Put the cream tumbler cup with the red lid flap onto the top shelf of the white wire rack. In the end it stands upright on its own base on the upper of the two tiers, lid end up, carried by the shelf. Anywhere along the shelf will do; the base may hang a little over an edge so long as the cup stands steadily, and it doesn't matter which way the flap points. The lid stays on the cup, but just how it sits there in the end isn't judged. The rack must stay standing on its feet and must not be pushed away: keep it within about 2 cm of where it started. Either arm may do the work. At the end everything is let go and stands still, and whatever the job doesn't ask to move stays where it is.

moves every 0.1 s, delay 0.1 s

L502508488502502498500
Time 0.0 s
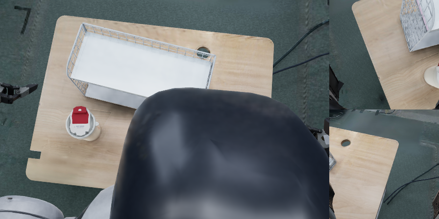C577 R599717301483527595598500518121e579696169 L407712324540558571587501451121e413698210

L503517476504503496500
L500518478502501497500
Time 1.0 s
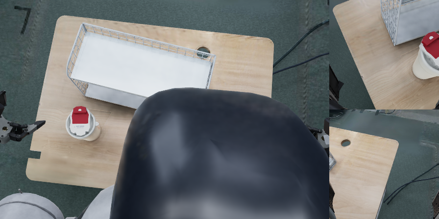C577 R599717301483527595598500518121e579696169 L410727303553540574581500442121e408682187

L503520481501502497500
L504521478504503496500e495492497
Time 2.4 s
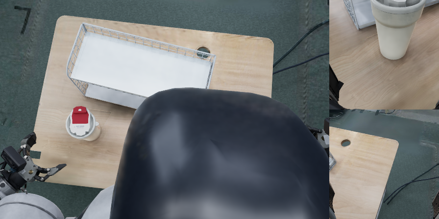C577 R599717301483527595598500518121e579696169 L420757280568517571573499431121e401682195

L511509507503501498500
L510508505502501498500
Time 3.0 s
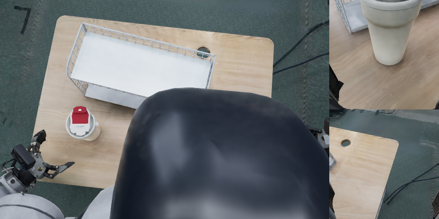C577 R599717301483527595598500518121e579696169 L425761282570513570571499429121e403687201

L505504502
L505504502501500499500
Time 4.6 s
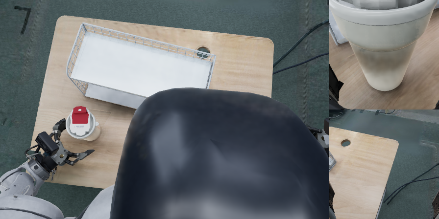C577 R599717301483527595598500518121e579696169 L439768293571511569570500428121e410696208

L518498517
L511498511
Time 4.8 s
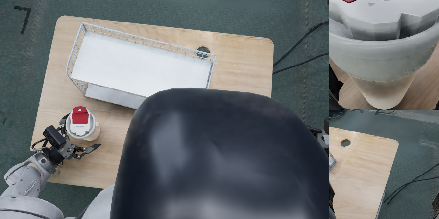C577 R599717301483527595598500518121e579696169 L443768297571511569570500428121e412697209

L508498508
L504499504500500500460
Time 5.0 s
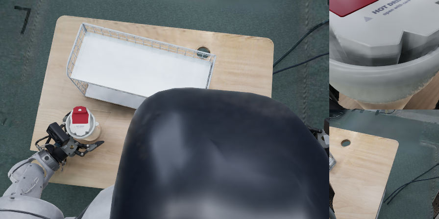C577 R599717301483527595598500518121e579696169 L445768299571510569570500428121e413698210

L502499502500500500460
L501499500500500500460
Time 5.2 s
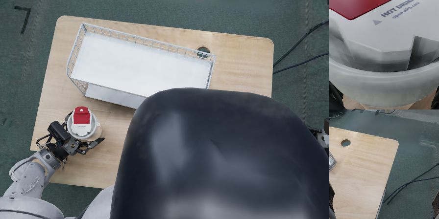C577 R599717301483527595598500518121e579696169 L446768300571511569570500428103e413698210

L500499500500500500460
L500499500500500500460
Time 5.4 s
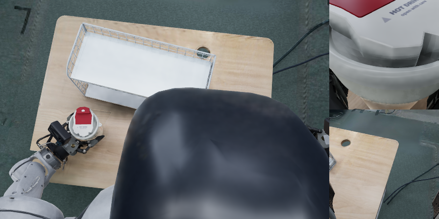C577 R599717301483527595598500518121e579696169 L446768300571511569569500428096e413698210

L500499500500500500460
L500487500
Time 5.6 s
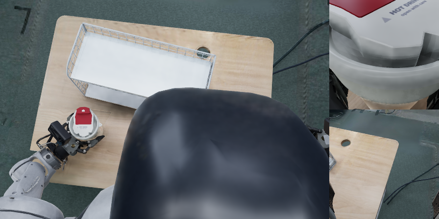C577 R599717301483527595598500518121e579696169 L446768300572511569569500428096e413698210

L500476501
L499461501
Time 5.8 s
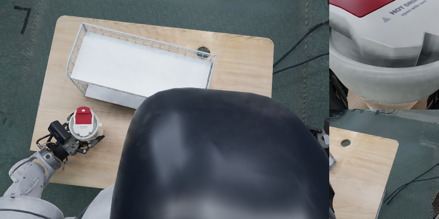C577 R599717301483527595598500518121e579696169 L447765300571511569570500428096e412697207

L498453500
L499448501
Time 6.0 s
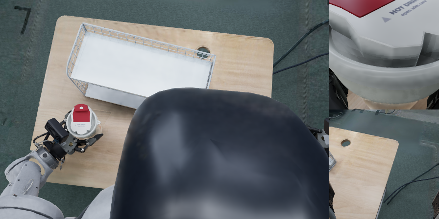C577 R599717301483527595598500518121e579696169 L446757300571511569570499428096e411694202

L501448502e486476477
L502450503e485477482
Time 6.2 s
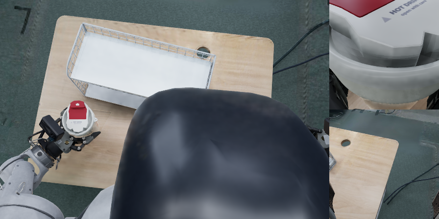C577 R599717301483527595598500518121e579696169 L446747300571511569570499428096e409690197

L504455503
L503474502
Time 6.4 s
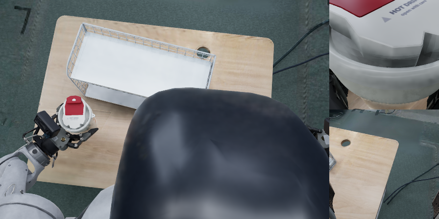C577 R599717301483527595598500518121e579696169 L447740301571511569570500429096e407686194

L501489501
hold
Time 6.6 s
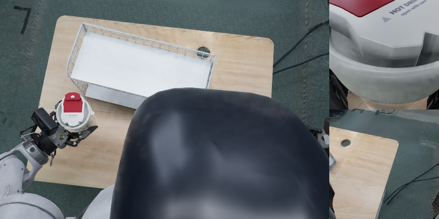C577 R599717301483527595598500518121e579696169 L447734301571511569570500428096e406684191

hold
hold
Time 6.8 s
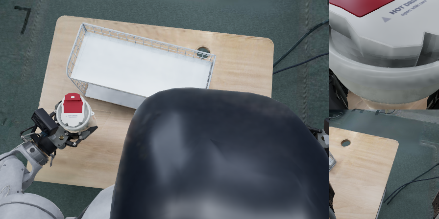C577 R599717301483527595598500518121e579696169 L447734301571511569570500428096e406684191

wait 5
L503483504
L506467508500499500490
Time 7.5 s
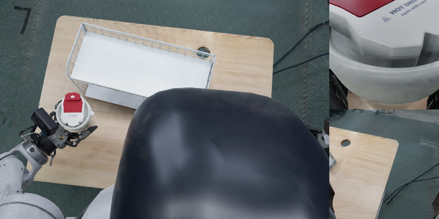C577 R599717301483527595598500518121e579696169 L447733302571511569570500428096e406683191

L513454516502498500490
L518451521e493493500
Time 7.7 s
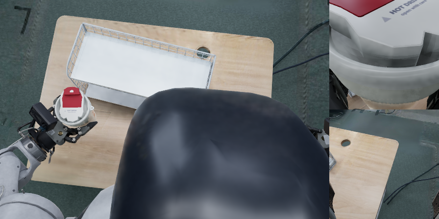C577 R599717301483527595598500518121e579696169 L449725304571512570570500429096e406682190

L525455529501499499490e491501512
L530465534501499500490
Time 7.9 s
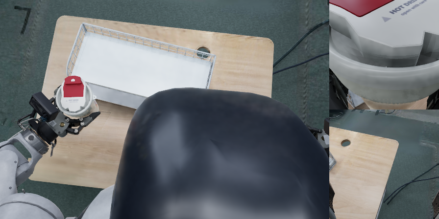C577 R599717301483527595598500518121e579696169 L453716309569511571572500430096e405682190

L530478533
L527486530
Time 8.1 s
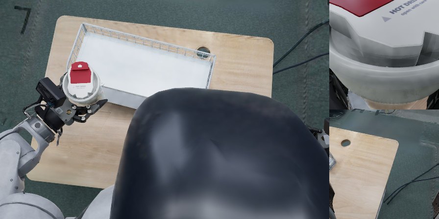C577 R599717301483527595598500518121e579696169 L458710316569511572572500431096e404684194

L525494529
L516496520
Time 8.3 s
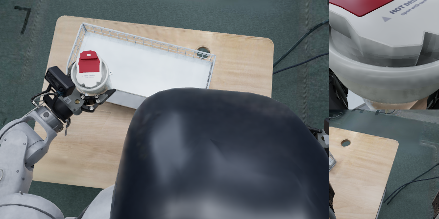C577 R599717301483527595598500518121e579696169 L464708322569511572572500431096e405688199

L516498520
L519503526500499500490
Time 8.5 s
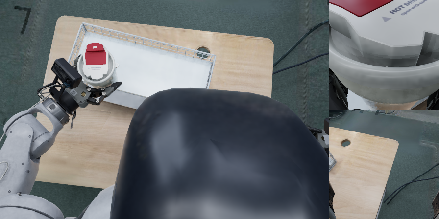C577 R599717301483527595598500518121e579696169 L467707326569511572572501431096e406691204

L523501528
L517500520
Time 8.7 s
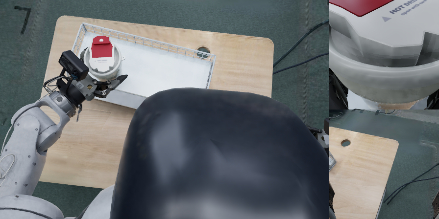C577 R599717301483527595598500518121e579696169 L471708331569511572572501431096e408694209

L512506514
L509512512
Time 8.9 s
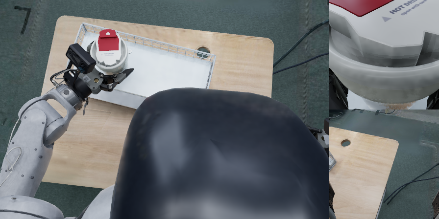C577 R599717301483527595598500518121e579696169 L474708334569510572572501431096e409697213

L508513511
L507509510
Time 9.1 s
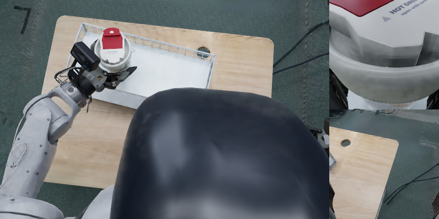C577 R599717301483527595598500518121e579696169 L476711337569511572572501431096e411698215

L506508508
L505506506
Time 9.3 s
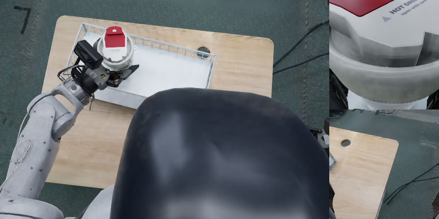C577 R599717301483527595598500518121e579696169 L477713338569511572572501431096e412699217

L502504504
L501504502
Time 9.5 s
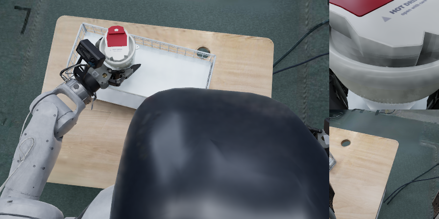C577 R599717301483527595598500518121e579696169 L478714339569510572572501431096e412699218

L501505501
L501507500
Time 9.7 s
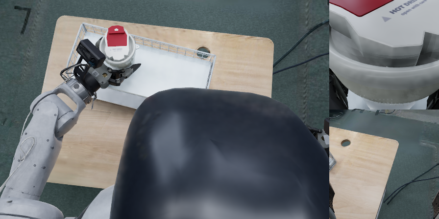C577 R599717301483527595598500518121e579696169 L477714339569510572572501431096e412700218

L500507501
L500507501
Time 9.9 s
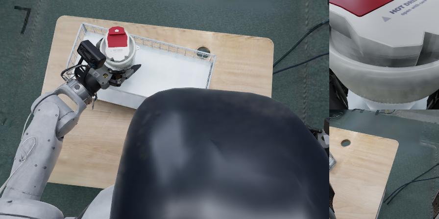C577 R599717301483527595598500518121e579696169 L478715339569510572572501431096e413700218

L501503501
hold
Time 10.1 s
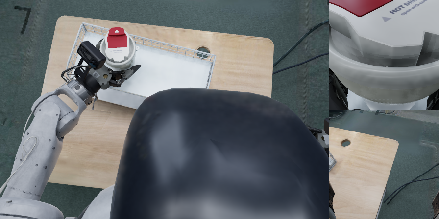C577 R599717301483527595598500518121e579696169 L477717339568510572572501431096e413700218

hold
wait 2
L501501500499499500526
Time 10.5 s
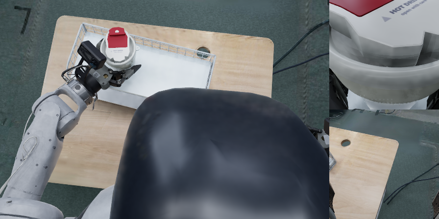C577 R599717301483527595598500518121e579696169 L478717340568510572572501431096e413700218

L500501500499499500526
L500500499500500500522
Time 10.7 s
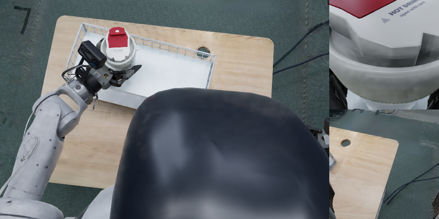C577 R599717301483527595598500518121e579696169 L478717340568510572573500432107e413700218

L499502499500500500506
L499503500
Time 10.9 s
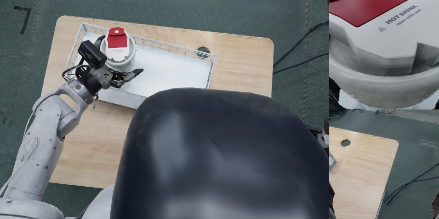C577 R599717301483527595598500518121e579696169 L478716340568510572573500431120e413700218

L499503500
hold
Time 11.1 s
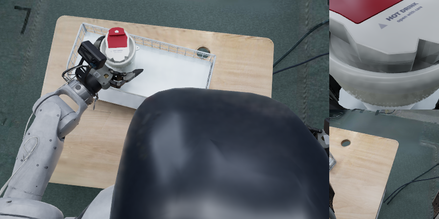C577 R599717301483527595598500518121e579696169 L478716340568510572573500431120e413700218

L491500490
L482500481
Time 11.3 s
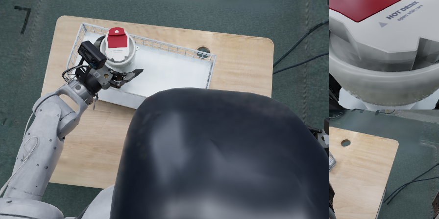C577 R599717301483527595598500518121e579696169 L477717339568510573573500431120e413700217

L476497475
L475495474
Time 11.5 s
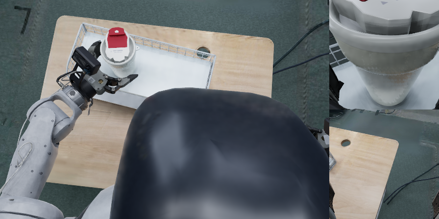C577 R599717301483527595598500518121e579696169 L473717335568510573573500432120e411697213

L477495476
L476486474
